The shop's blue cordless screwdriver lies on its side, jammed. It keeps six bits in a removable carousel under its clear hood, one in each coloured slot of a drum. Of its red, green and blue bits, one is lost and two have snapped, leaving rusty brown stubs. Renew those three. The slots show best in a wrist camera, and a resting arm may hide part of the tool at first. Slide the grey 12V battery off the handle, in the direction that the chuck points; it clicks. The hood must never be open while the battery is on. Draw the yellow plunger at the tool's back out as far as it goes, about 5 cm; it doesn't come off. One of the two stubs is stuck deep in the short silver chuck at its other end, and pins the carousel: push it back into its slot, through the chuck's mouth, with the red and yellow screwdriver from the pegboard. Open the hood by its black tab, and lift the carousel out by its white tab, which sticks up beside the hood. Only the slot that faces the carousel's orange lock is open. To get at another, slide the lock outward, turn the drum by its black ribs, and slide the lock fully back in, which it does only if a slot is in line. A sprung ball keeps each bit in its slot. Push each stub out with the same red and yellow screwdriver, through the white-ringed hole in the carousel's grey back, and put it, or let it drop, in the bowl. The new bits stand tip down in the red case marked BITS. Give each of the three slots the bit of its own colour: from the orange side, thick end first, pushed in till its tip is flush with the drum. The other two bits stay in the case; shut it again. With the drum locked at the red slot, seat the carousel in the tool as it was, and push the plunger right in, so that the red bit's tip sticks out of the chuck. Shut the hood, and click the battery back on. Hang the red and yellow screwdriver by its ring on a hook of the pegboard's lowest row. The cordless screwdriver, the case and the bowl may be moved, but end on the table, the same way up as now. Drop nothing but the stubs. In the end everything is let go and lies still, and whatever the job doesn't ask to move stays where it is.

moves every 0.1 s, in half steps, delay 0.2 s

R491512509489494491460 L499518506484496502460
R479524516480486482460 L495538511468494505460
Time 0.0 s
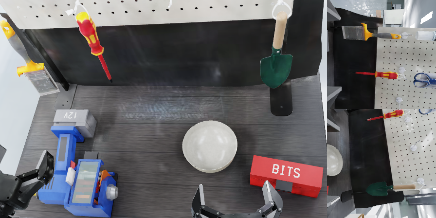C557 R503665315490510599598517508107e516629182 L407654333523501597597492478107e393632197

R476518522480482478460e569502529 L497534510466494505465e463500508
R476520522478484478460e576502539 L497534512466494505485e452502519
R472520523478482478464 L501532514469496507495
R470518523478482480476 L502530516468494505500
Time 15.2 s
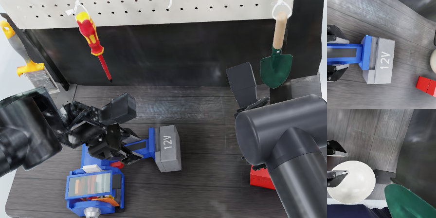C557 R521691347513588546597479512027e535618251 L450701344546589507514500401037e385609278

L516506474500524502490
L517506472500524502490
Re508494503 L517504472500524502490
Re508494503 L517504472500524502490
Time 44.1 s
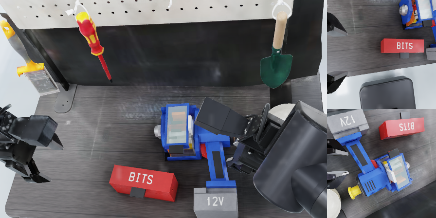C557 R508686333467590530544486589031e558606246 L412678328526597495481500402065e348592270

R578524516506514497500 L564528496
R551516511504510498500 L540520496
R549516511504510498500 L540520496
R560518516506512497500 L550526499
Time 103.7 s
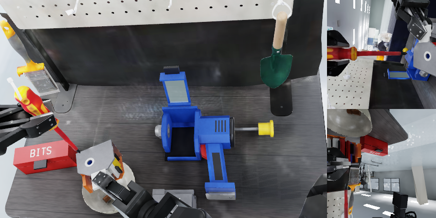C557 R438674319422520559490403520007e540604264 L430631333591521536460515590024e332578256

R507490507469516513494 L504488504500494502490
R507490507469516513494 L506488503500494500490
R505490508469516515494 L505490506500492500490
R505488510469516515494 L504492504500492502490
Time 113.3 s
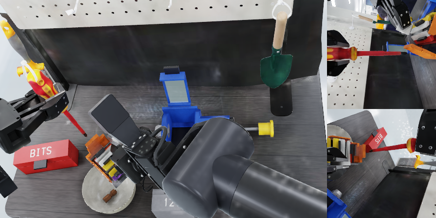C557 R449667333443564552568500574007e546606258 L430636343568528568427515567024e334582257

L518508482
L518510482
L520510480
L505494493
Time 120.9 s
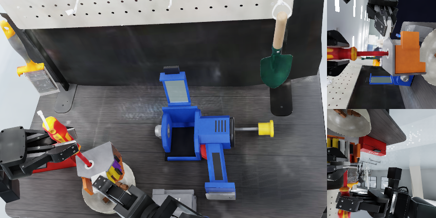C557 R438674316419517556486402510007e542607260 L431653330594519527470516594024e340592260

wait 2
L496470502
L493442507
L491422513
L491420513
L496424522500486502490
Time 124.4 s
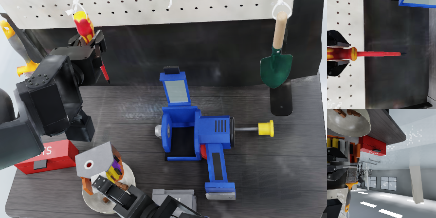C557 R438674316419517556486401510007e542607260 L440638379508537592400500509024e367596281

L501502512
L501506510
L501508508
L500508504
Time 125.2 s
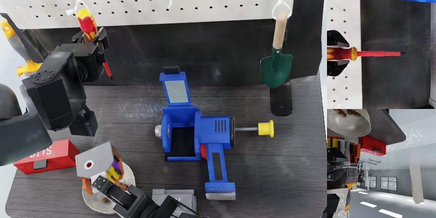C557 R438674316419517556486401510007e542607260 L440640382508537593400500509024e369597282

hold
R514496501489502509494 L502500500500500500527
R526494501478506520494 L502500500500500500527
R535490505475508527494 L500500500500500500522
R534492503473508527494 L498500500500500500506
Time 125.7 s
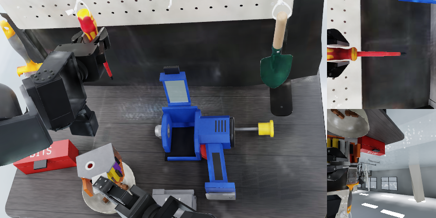C557 R440673316419516556493402519007e543607259 L441640382508537593400500509044e369597281

R532492503476508524494 L495488472
R530492503478506522494 L492478444
R520494502483504516494 L495482452
R519496504485506516494 L489490449499496492500
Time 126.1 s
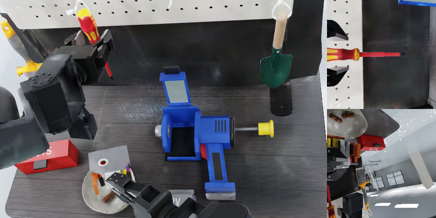C557 R447672316419512558512408537007e547607256 L440637377508537593400500509049e366597280

R518494500482506520494 L482490437499492486500
R518498500483504516494 L482494441497494486500
R520498502480506518494 L478502458496490478500
R522496502474506525494 L469510467497486468500
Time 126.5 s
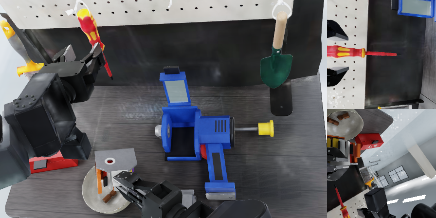C557 R450671317420510559524415546007e549607254 L438635366508537593400507505049e359599275

R522498500473506527494 L465522467495484466500
R520500502472508525494 L465526467495484466500
R516500502474506525494 L467522469495484466500
R514500501475506527494 L467524469495482466500
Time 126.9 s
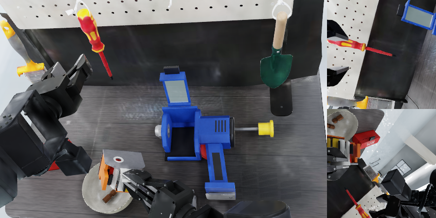C557 R455670318422507562541432560007e549609252 L432637360507536593405532494049e355603268

R512502501473508527494e494522477 L467522473497482466500e491532455
R508502499473506527494e494524477 L469526471495484466500
R510500501473506527494 L467526471495484466500
R508500501473506527494 L469524471495484466500
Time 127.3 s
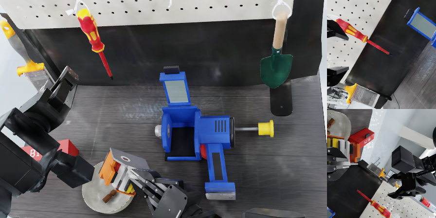C557 R458671319424505565556454569007e549612249 L425640354504537593418554482049e352608260

R508498499475506529494 L469524473495482466460
R508498499475506529494 L471524473497482466460
R508500499473508527494 L473526473497484466463
R506498499475506527494 L475528472495484466482
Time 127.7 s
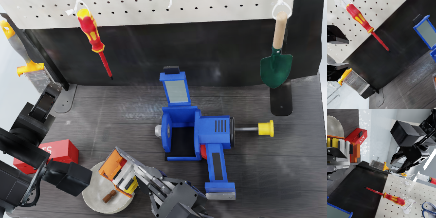C557 R461671320427504568566480572007e547615246 L419644349502538593437573472018e351612252

R506496497475504529494 L473524475495482466500
R508496499475506529494 L475524474497482466500
R506494497475506529494 L477526474497482466500
R508494497475506527494 L477528474495482466500
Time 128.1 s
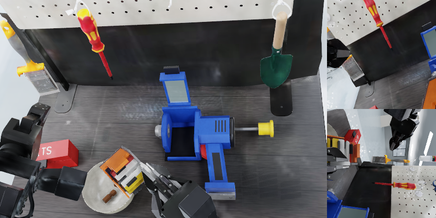C557 R463672321430505571571508570007e547617243 L414648345501539592461585464000e352616245

R508496499475506527494 L478526476497482466500
R508496499475506529494e508506477 L478526476499482466500e509522449
R508494499475506529494e508506475 L478528476497482466500e511522445
R510494501475508527494 L476530476497482466500
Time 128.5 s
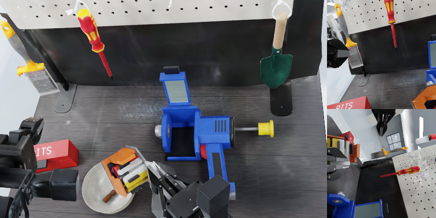C557 R465672322433506574571535561007e549617240 L410653340499540592488591460000e353620237

R510494501475508527494 L478528478497480466500
R506494499477506528494 L480530476497480466500
R508494499477506528494 L480530478499482466500
R508494501475506527494 L478532478497482466500
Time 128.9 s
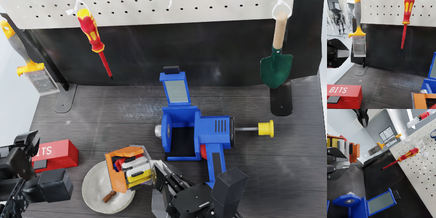C557 R468673322436509576565560547007e551618236 L406659336498542591517590459000e357624226

R508492501476506526494 L478532480497480466500
R508490501477506528494 L480530482499480466500
R508494501477506528494 L480534482499480468500
R510492503476506526494 L478536480497480468500
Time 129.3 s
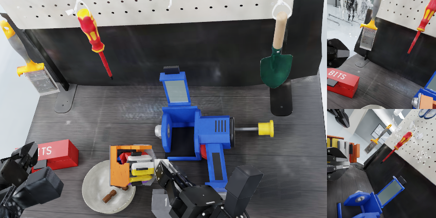C557 R470673323438513578553579529007e553617234 L402665332497543590544581462000e362627215

R508492503476506526494 L482536480497480466500
R508492503477506528494 L480536482499478468500
R508492503477506528494 L482538482499478468500
R510492503476508526494 L482538482499480468500
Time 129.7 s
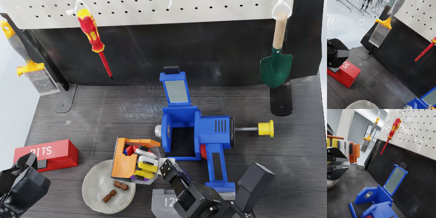C557 R472674324440516578538592510007e555615233 L399672329495545589568567470000e369629206

R506492501487504515494e505502485 L482538484499480468500
R500492500 L482540484499478468500
R500496500 L486538483499478468500e511498487
R498496500 L486540483499480468500e499498492
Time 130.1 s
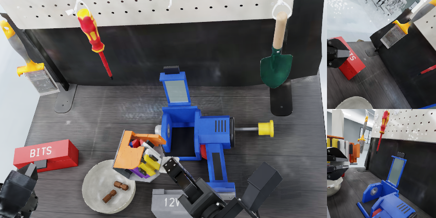C557 R474673324440519578528596498007e557615231 L397679326493546588586548482000e376630200

R498496498 L487538487501482470500
R498496498 L486540485501480468500
R498496500 L488538485499480470500e502500496
R498494500 L489532487498484476500e484498504
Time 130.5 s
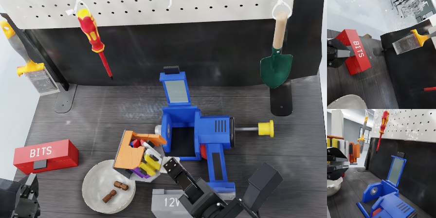C557 R474673324440519578527596498007e557615231 L395686323492547588597526495000e379630197

R498494500 L493524493500490484500
R498496500 L500512496501494490500
R498496500 L498512496499494490500e477496508
R498496500 L498512496501494488500e469496511
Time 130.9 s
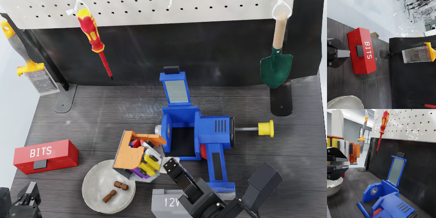C557 R474673324440519578527596498007e557615231 L393691321490549587599513504000e379630197

R500496500 L498514496501496490500
R500496500 L500514496499494490500
R500496500 L500514496499492488500
R498496500 L500510498501494490500e479498510
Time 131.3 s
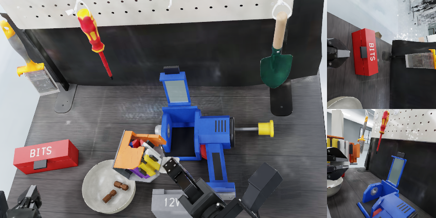C557 R474673324440518578527596498007e557615231 L392694320490550586599504509000e376629198

R498496500 L500506500e471496513
hold
L504500502
hold
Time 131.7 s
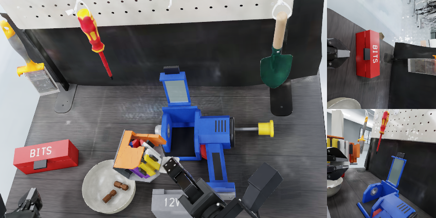C557 R474673324440518578527596498007e557615231 L392695320489550586599500512000e375629199

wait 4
L496516524
L493534549
L494536559
L496528559e499512568
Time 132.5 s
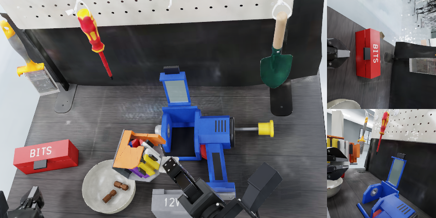C557 R474673324440518578527596499007e557615231 L391699324490550586599500512000e375630204

L496520561e493508569
L497492547
L501468528
L498458522
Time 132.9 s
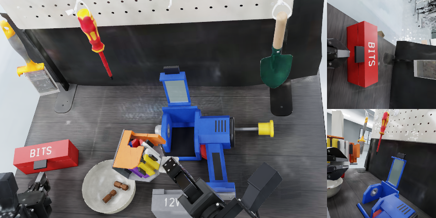C557 R474673324440518578527596499007e557615231 L390703335490550586599500512000e375633214

L496452524
L493454533
L494460541e481494528
L493468547e486496538
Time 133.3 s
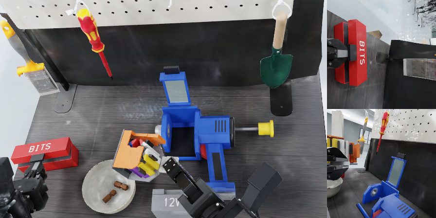C557 R474673324440518578527596499007e557615231 L390695339490550586599500512000e373632217

L495474551
L495484551
L495488551
L495496551
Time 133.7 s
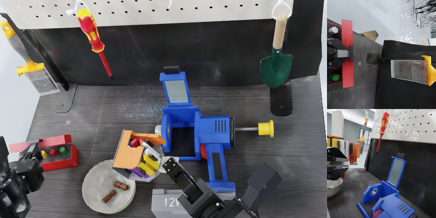C557 R474673324440518578527596499007e557615231 L389690348490550586599500512000e372632224

L497506549
L508498499
L518486454
L515494446
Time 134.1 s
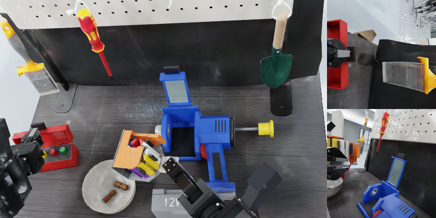C557 R474673324440518578527596499007e557615231 L388689356489549587599500512000e373632229

L511496445
L511492445
L513496446
L507498467
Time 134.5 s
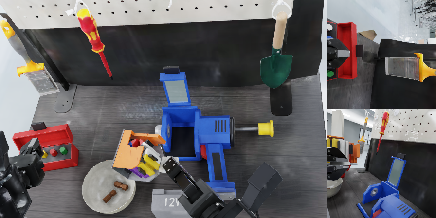C557 R474673324440518578527596499007e557615231 L392687345490549587599500512000e371631221

L505498473
L505496473
L505498473
L504498478
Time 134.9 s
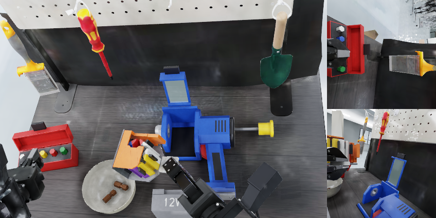C557 R474673324440518578527596499007e557615231 L393686339490549586599500512000e370631215

L502498480
L502498484
L502496484
L502496484
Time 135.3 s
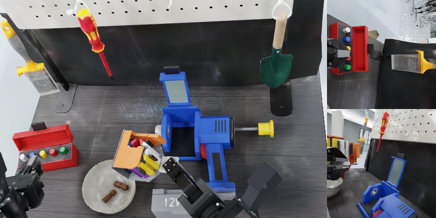C557 R474673324440518578527596499007e557615231 L394686335490550586599500512000e369630212

L503498486
L501500492
hold
hold
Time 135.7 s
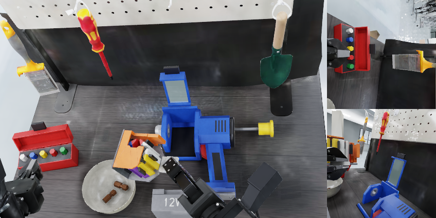C557 R474673324440518578527596499007e557615231 L395685333490550586599500512000e368629211

hold
L502498504494514505521
L505498510487528509521
L504492518487532511516
L506490520489532511500
L506492518489532511500
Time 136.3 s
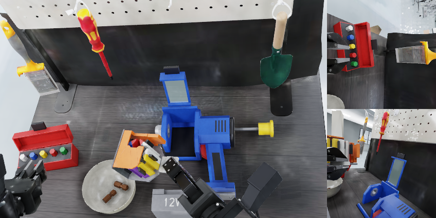C557 R474673324440518578527596499007e557615231 L395686334501556583600505496020e362627215

L506492518489532511500
L506492518487532511500
L508492517487532511500
L506490518489532511500
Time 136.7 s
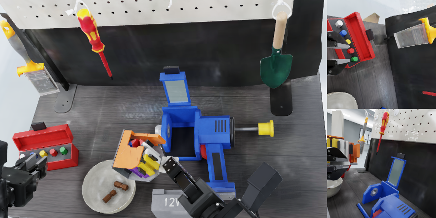C557 R474673324440518578527596499007e557615231 L397686336515565575595512471021e353622224

L504494518489532511500
L502494518489532511500
L504494518487532511500
L502494518487532513500
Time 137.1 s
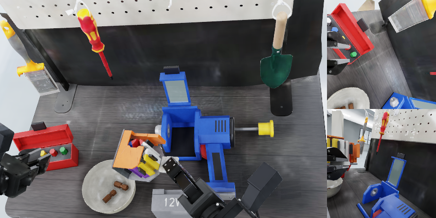C557 R474673324440518578527596499007e557615231 L399685338527573563584514448021e348616234

L502492520489530513500
L502494520489530511500
L504494520487532511500
L502492520489532513500
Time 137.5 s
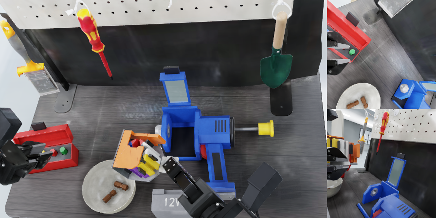C557 R474673324440518578527596499007e557615231 L400685340534581548568514428021e346611245

L502492520489530511500
L504494518487530511500
L504494520489532511500
L508492521489532511500
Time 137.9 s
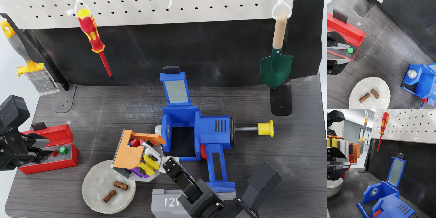C557 R474673324440518578527596499007e557615231 L400684342536588530548510413021e347606256

L504496518487530511500
L504496520489532511500
L498502518489532511500
L491510513493520507500
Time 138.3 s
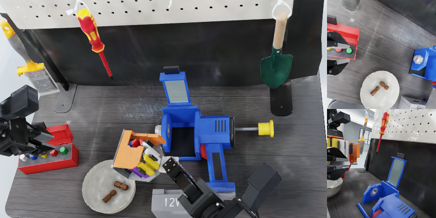C557 R474673324440518578527596499007e557615231 L401684345534593513524505403021e351603265

L485516510496508504500
L484518502
L490514501498504502500
L492512501
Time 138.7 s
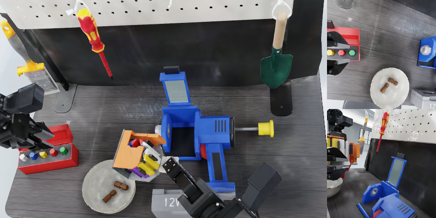C557 R474673324440518578527596499007e557615231 L399687346532595506515501401021e355601269

L492512501
L492510501498504500500
L492512501
L494508503
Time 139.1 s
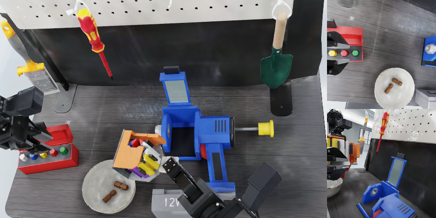C557 R474673324440518578527596499007e557615231 L397690346532595504512500401021e356602270

hold
hold
hold
hold
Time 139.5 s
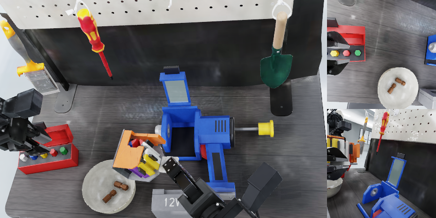C557 R474673324440518578527596499007e557615231 L396691347531595504511500401021e357602270

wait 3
L500516500
L500532502500498500500
L500536498
L500534496
L500532498
L500532498
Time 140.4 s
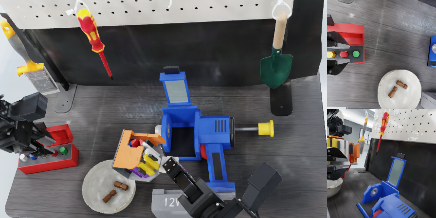C557 R474673324440518578527596499007e557615231 L396696347532595504512500401021e360604271

L500520496
L498510496
L498504498500498500494
L500502498500498500494
